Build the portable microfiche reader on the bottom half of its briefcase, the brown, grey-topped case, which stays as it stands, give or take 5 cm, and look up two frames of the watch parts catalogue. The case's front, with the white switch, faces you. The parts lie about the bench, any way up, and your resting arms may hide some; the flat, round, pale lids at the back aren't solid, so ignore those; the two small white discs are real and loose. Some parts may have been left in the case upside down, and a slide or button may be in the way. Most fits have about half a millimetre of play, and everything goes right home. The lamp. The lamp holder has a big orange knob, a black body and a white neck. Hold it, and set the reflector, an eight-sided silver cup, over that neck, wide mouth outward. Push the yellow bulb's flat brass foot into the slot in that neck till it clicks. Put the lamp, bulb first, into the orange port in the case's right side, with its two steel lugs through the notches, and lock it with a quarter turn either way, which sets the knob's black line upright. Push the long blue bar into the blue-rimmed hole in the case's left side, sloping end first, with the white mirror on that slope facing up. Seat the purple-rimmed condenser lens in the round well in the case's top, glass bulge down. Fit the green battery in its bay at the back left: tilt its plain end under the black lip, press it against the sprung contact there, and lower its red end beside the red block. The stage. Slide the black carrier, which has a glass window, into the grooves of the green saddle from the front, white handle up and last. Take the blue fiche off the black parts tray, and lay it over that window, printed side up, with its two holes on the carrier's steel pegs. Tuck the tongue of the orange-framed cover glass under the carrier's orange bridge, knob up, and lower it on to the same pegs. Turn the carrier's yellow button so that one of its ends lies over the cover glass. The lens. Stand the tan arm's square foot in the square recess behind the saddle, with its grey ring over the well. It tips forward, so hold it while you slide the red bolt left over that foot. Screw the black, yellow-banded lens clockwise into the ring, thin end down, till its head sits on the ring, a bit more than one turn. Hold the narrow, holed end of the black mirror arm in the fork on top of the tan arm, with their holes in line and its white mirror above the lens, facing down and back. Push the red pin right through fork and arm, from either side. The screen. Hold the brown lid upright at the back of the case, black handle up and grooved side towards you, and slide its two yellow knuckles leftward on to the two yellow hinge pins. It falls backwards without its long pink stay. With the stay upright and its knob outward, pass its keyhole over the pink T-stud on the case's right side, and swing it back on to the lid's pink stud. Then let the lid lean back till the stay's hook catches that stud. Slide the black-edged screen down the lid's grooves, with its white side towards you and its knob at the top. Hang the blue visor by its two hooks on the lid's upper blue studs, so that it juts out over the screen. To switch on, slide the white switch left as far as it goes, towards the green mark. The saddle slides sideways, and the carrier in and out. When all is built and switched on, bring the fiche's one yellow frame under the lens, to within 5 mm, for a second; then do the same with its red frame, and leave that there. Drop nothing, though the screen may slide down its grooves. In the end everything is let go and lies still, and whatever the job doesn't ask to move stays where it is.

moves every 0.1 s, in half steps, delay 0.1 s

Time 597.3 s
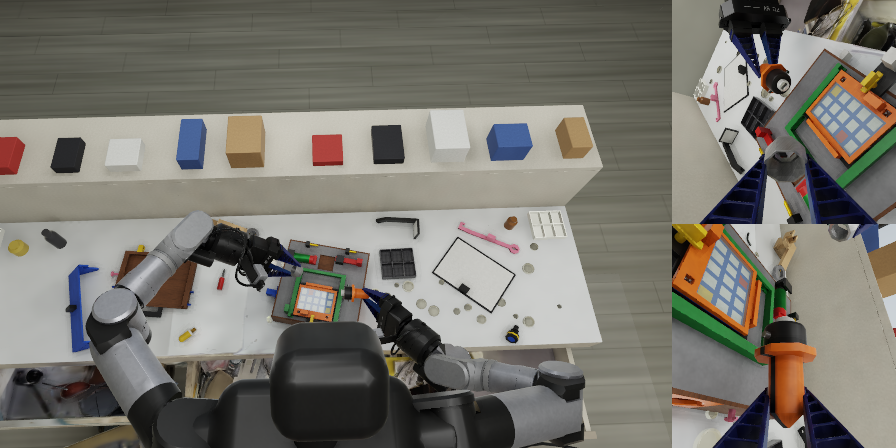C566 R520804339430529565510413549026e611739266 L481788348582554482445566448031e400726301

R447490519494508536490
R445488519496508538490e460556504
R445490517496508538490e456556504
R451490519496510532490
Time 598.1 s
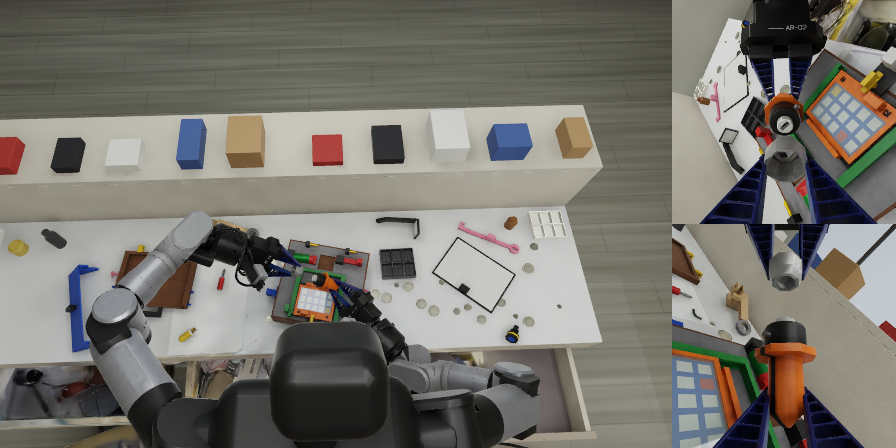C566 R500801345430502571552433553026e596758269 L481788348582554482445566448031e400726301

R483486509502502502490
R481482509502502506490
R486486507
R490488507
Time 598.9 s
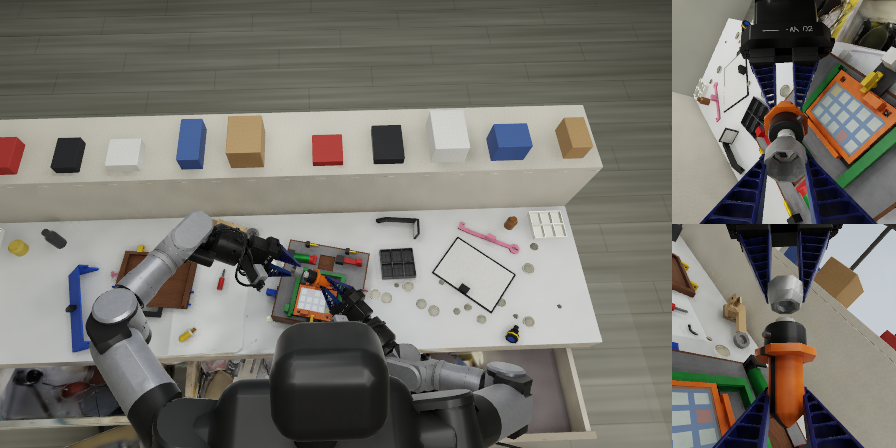C566 R494798346430499572554434552026e592760269 L481788348582554482445566448031e400726301

R500492506
R502494506
R500494504
R500494504
R502494504
R502496504
R500496502
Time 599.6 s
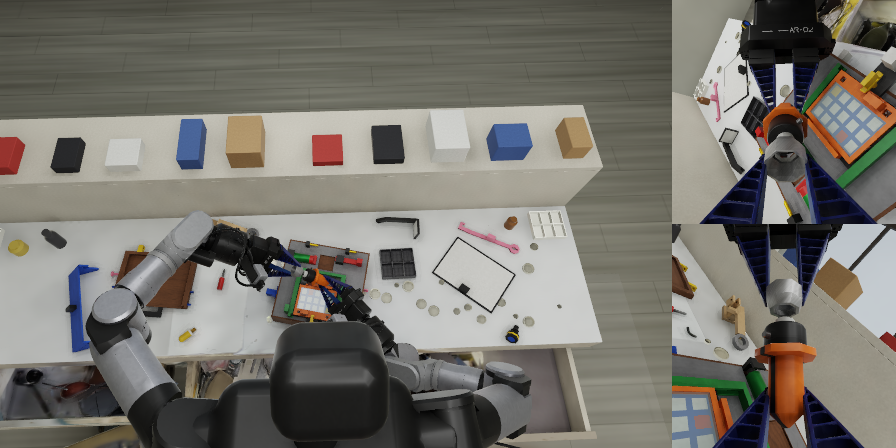C566 R494798346431499572555434552026e592761269 L481788348582554482445566448031e400726301

hold
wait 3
L504502502502498502490
L508504502506498504490
L508502498
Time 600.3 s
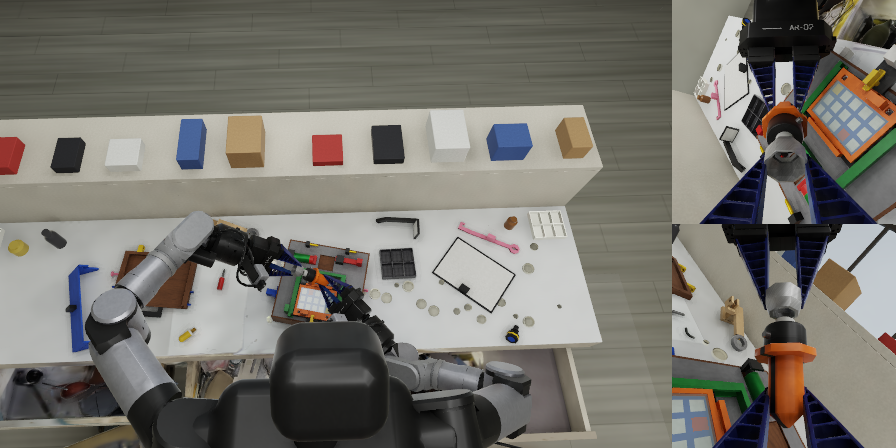C566 R494797347431499572555434551026e592761269 L481788348582555483445566449031e400726301

L506502498
L504506498
L506506498
L506506498
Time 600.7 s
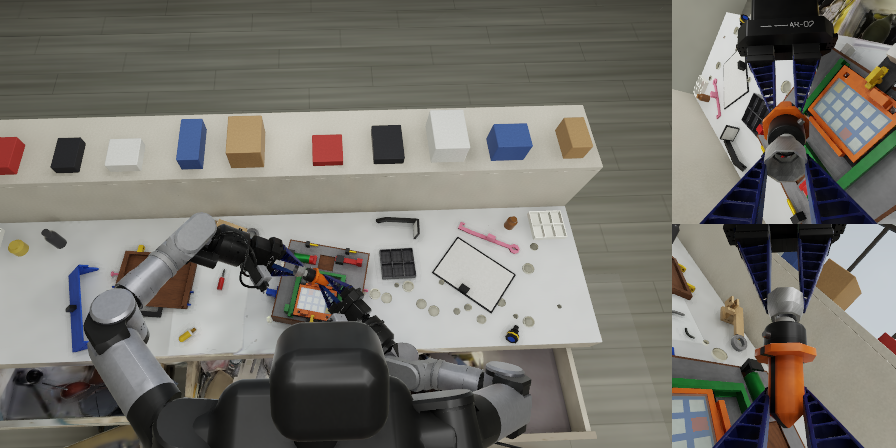C566 R494797347431499572555434551026e592761269 L482789348581556484445566450031e400725300

L506506496
L506506496
L508506496
L508508496
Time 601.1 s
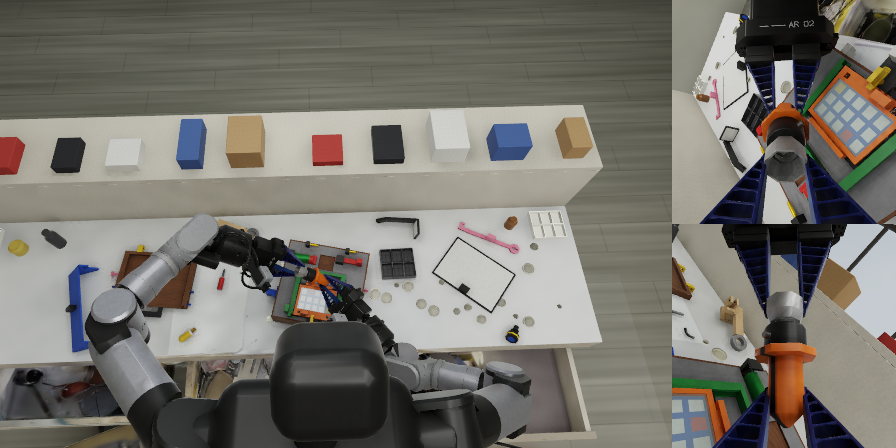C566 R494797347431498572555434551026e592761269 L483789348581556484444566450031e400726301

L508508496
L508506496
L504504498
L504504498
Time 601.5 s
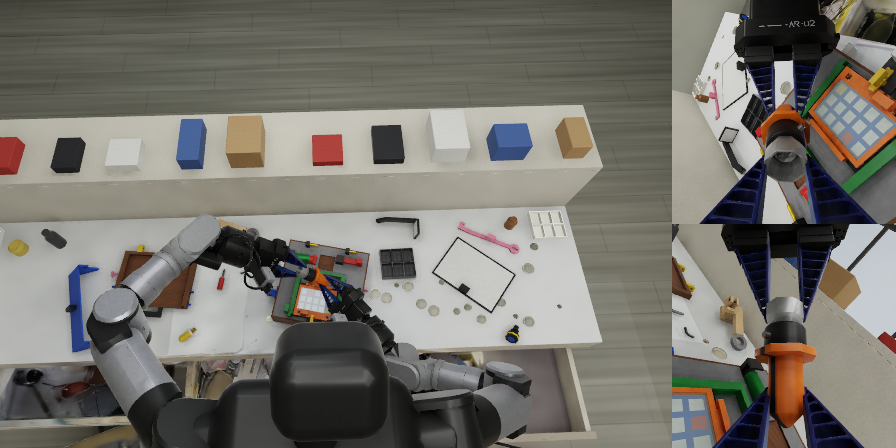C566 R494797347431499572555434551026e592761269 L484790348581556484444566450031e401726301

L500500500
hold
hold
hold
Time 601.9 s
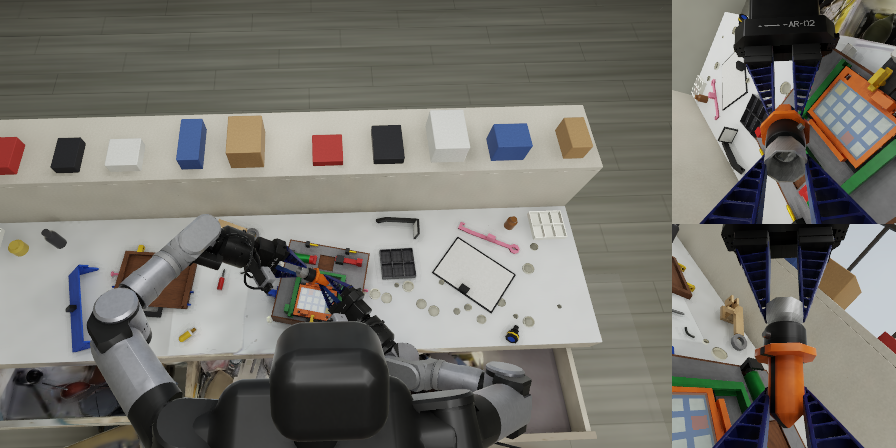C566 R494797347431499572555434552026e592761269 L484790348581556484444566449031e401726301

hold
L502500500500500500514
L502500500500500500509
L502500500500500500506
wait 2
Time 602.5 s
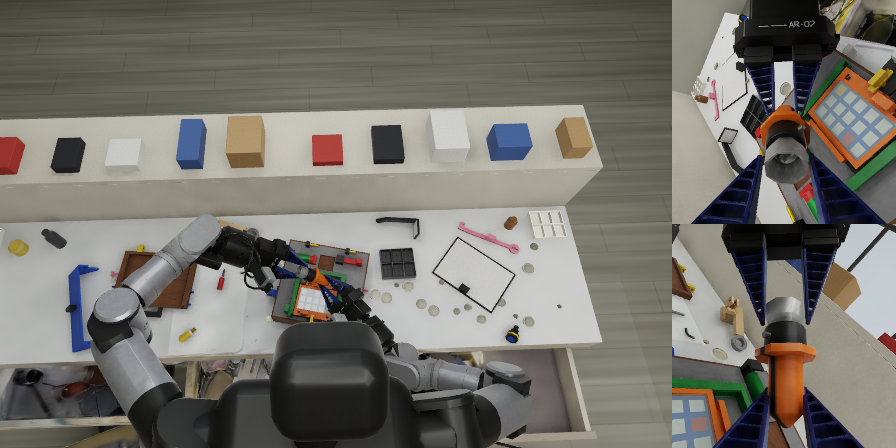C566 R494797347431498572555434551026e592761269 L484790348581556484444566449039e400726301

hold
L480486505
L460472508
L438474505498490502500
L432484496494484506500
L452496491494488506500
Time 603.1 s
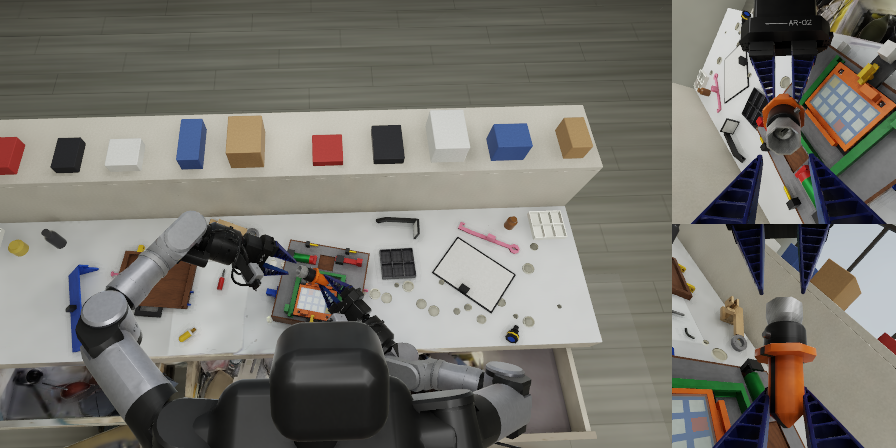C566 R494797347431498572555434551026e592761269 L475786349581557487446564446039e396723298

L459508482492482506500
L446520471485472509500
L434528464481468511500
L440526463481470511500
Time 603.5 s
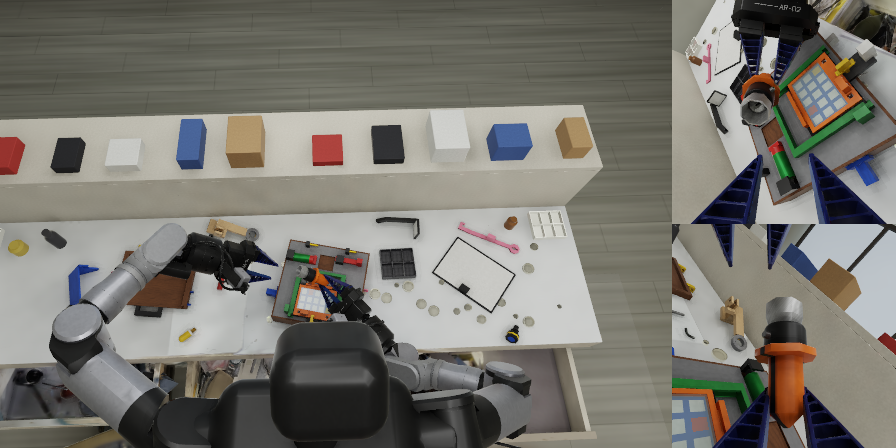C566 R494797347431498572555434551026e592761269 L464787346579561496453557433039e387718290

L440526463483468511500
L440526465483468511500
L438528462483470511500
L438526464483468511500
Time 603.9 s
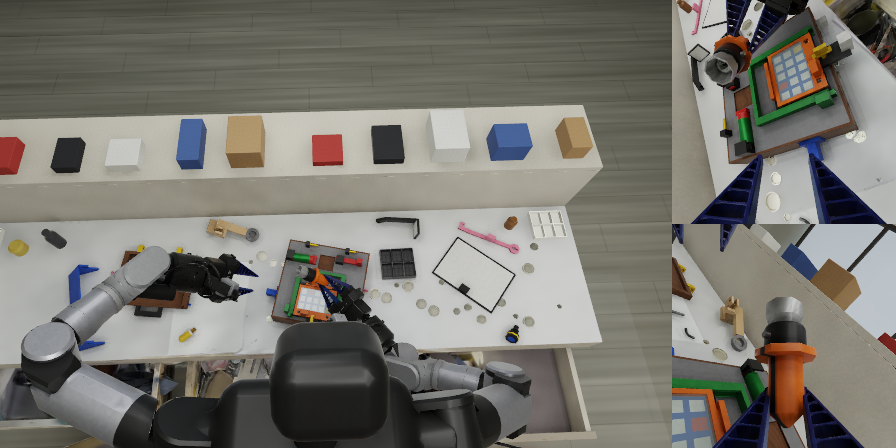C566 R494797347431498572555434551026e592761269 L451792340574567507467545417039e380711279

L438526462481468511500
L440526463483470511500
L438526464483468511500
L438526462483468511500
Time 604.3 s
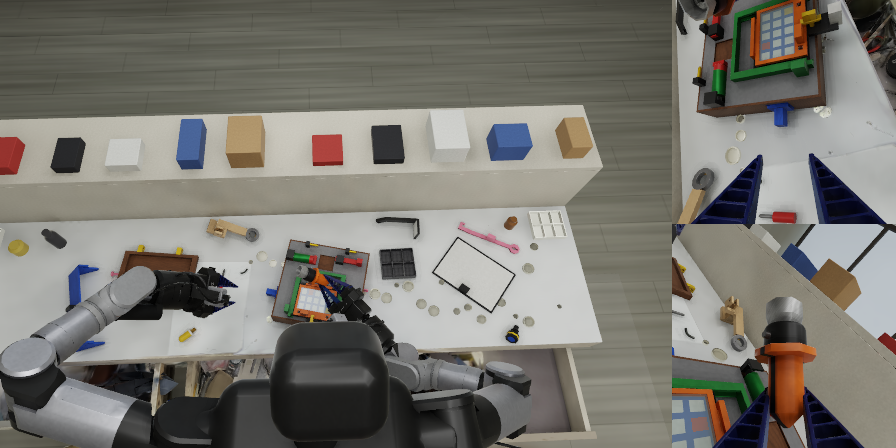C566 R494797347431498572555434551026e592761269 L438797334565574515486532406039e376704271

L438526464483468511500
L440524465483468511500
L438524464483468511500
L438524464483468511500
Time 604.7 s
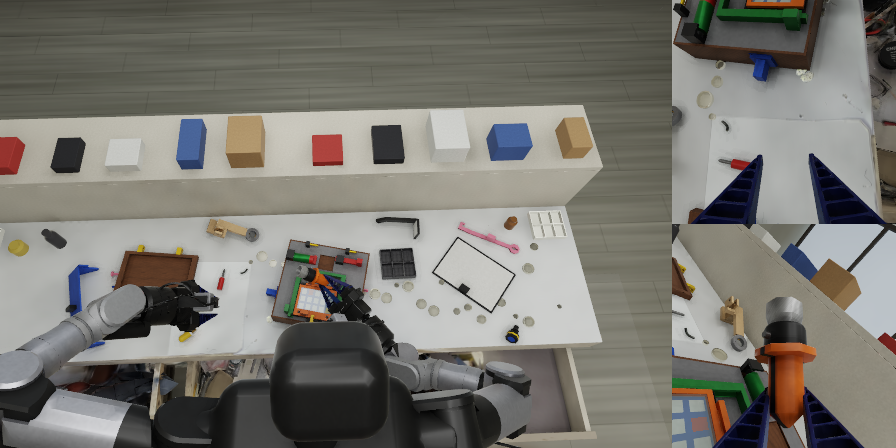C566 R494797347431498572555434551026e592761269 L425802327554581521508520402039e375699265

L438524466483468511500
L440522467483468511500
L440522467483468511500
L440522467483468511500
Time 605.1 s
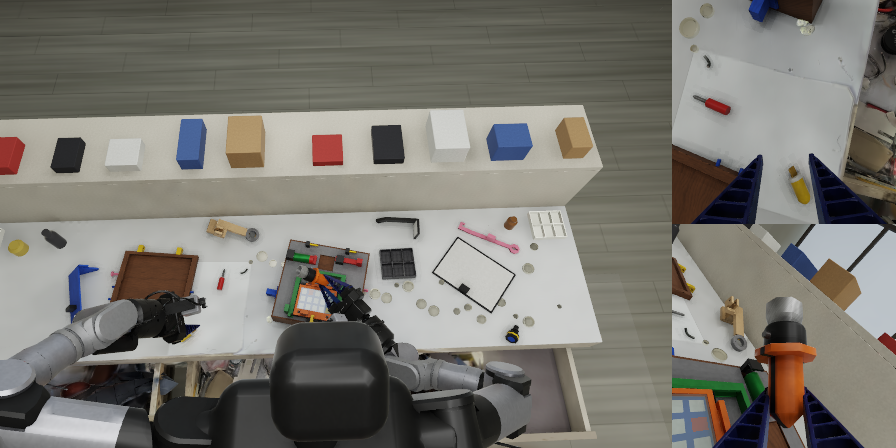C566 R494797347431498572555434551026e592761269 L412807321542588522530510405039e374695261

L438522466483468511500
L438522468485468511500
L444528471485472509500
L455532475488478507500
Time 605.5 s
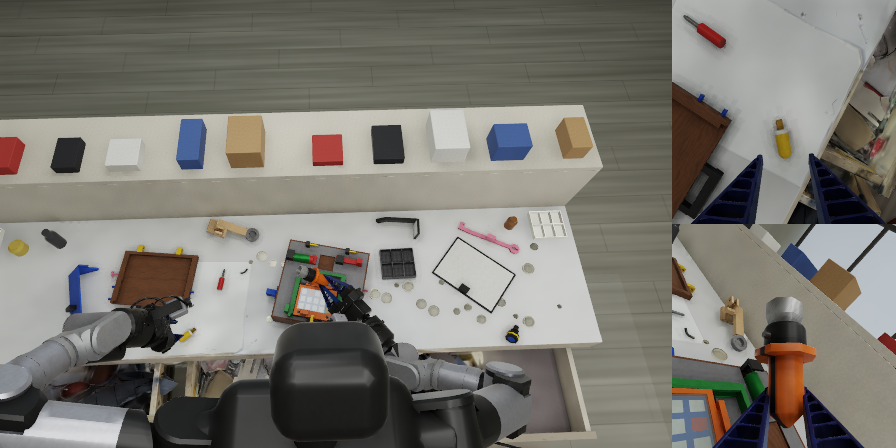C566 R494797347431498572555434551026e592761269 L400811315530593521551503414039e374694259

L465530478490482507500
L479520485494490504500
L492520494
L496524496498498500500
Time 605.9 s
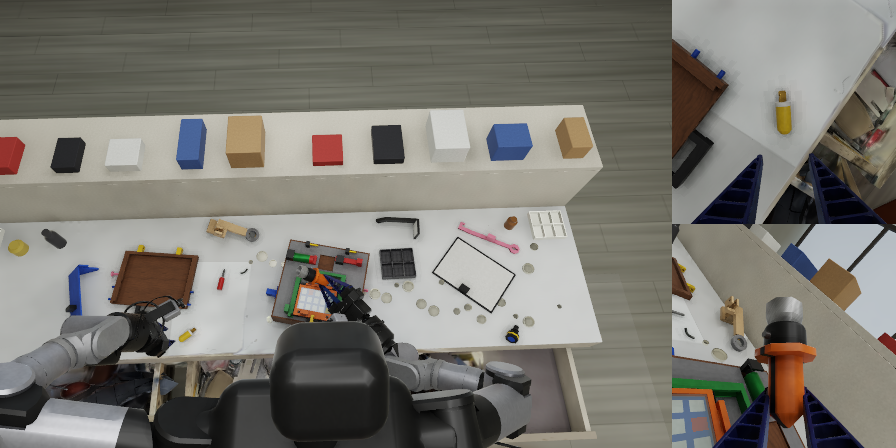C566 R494797347431498572555434551026e592761269 L394816312525595519560500420039e374696260

L498524496
L496520496498498502500
L498518496
L498514496
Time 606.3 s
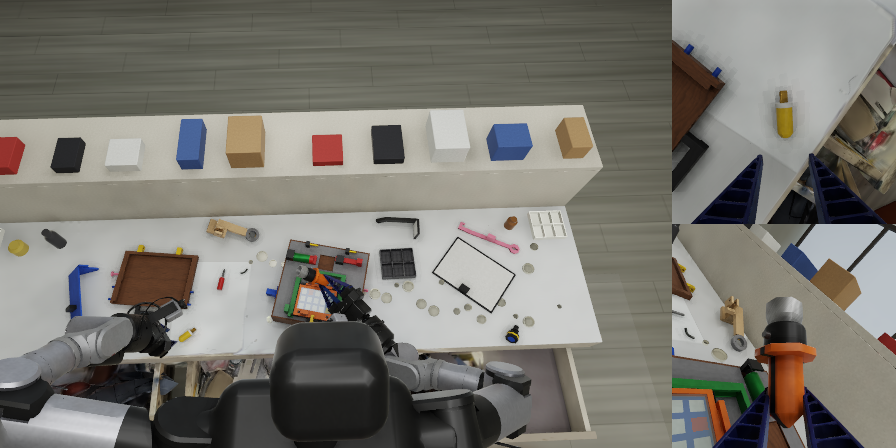C566 R494797347431498572555434551026e592761269 L394820313524595518561500420039e374698262

L498512496
L498512494
L498514494498498500500
L496512496
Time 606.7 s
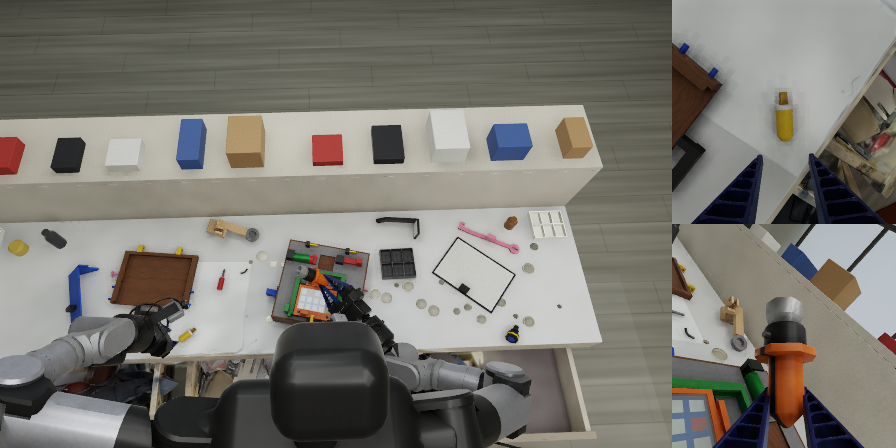C566 R494797347431498572555434551026e592761269 L394822313524595518561500421039e374700263

L496506496
L498504494
L498502494
L498502494
L498502494
L500502496
